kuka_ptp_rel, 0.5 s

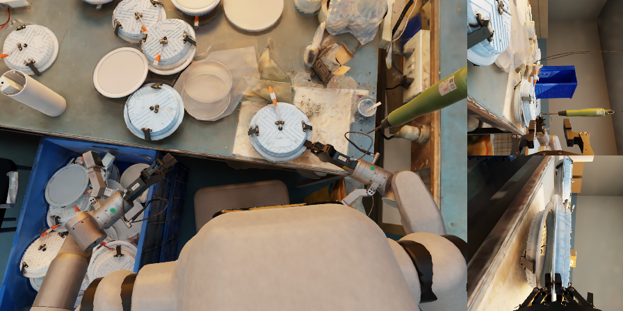R joints -51 32 18 -119 -75 -47 -16, 261 -186 54, 60 77 -21, 12 18 98, 5. L joints 65 47 -25 -121 -114 40 -36, 251 193 118, 58 -82 0, 0 0 100, 39. Camera 127 42 778, 18 -2 -98, -12 -99 0

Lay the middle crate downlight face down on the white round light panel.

R: PTP_REL {A1 -0.18, A2 -0.10, A3 -0.07, A4 0.06, A5 -0.31, A6 0.27, A7 -0.70}
R: GRIP(8.6)
L: PTP_REL {A1 -0.04, A2 -0.05, A3 0.00, A4 0.06, A5 0.04, A6 0.08, A7 0.03}
L: GRIP(40.1)
